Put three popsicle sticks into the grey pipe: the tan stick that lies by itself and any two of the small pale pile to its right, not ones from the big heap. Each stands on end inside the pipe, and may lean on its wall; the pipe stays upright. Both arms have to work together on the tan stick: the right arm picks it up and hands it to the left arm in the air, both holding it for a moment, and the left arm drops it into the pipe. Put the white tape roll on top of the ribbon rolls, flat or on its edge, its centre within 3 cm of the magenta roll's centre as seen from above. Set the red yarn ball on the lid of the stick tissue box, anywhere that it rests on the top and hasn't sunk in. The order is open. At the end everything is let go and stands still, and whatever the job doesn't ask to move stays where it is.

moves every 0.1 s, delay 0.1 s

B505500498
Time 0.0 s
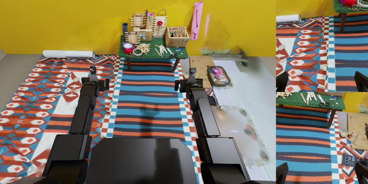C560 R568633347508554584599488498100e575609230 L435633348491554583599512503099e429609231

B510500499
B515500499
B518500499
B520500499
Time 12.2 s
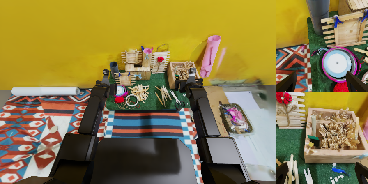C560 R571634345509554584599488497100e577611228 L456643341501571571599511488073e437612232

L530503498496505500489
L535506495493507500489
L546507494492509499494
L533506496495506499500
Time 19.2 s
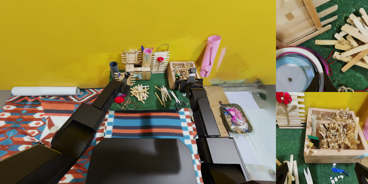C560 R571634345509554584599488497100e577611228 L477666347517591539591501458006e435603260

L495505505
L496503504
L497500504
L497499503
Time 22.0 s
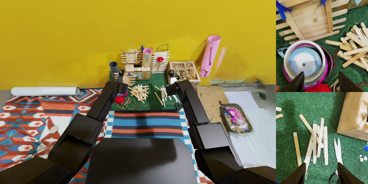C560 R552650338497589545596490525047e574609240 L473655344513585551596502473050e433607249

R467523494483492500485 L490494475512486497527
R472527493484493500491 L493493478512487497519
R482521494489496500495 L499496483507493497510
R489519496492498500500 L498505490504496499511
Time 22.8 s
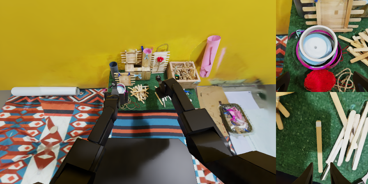C560 R539665334495599513592499538025e568606254 L467657333501570572600500499093e438612228

R493508499 L498514495
R495507500498499500500 L499512497
R495507500e500496508 L500512499
R495507501498499499500 L500510501
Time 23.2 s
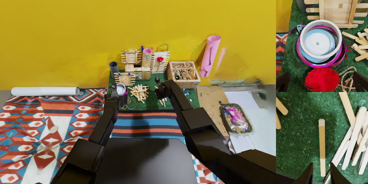C560 R538669333495599510592501539025e567606255 L465661332499570572600500501093e439613227

R498507500 L500509502
R500507500 L500506504
R500504500 L500503503
R499502500
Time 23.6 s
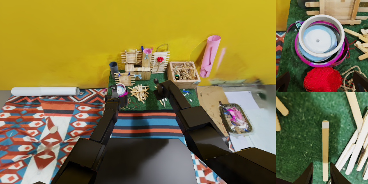C560 R537672333496600508592501540025e567605257 L465665332499570571600501501093e439613228

hold
hold
R499500501
hold
R499499502
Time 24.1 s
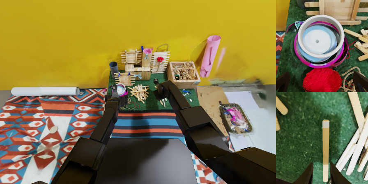C560 R537672332496600508592501540025e567605257 L465665333499570571600500501093e439613228

R499499502
hold
hold
hold
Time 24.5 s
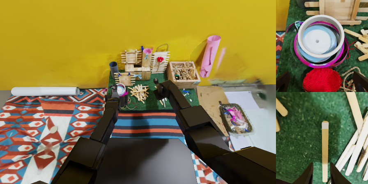C560 R537672333496600508592500540025e567605257 L465665333499570571600500501093e439613229

R500503499
R502505499500500499500
R503506498
R504506499
R504506499500501498500
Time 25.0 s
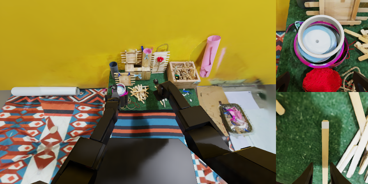C560 R537674333496600508592500540025e567605258 L465665333499570571600500501093e439613229

R504506499
R501506498
R500506498
R500505498500499501500
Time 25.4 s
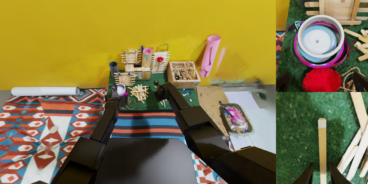C560 R538676332498600508592499539025e567605258 L465665333499570571600500501093e439613229

R500500500500500500500
R500500500500500500500
R499499499
hold
R500500500500500500495 L500507499
R500500499500500500495 L500515498
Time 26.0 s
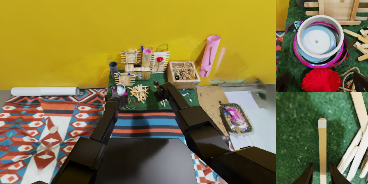C560 R538676332498600509592499539025e567605258 L465665333499570571600500501093e439613229

R499500499500500500490 L500521497
R499500499500500500490 L500522496
R499500499500500500492 L500514498499499501460
R499500499500500500495 L499506498499499501460
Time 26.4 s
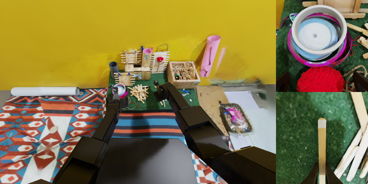C560 R538676332498600508592499539011e567605258 L466671332499570572600500501093e440613230

R499500499500500500495 L500500500500500500460
R499500499500499500495 L499499501500500500460
R499500499500499500495 L498499501500500501460
R499500499500500500505 L498498501501500501460
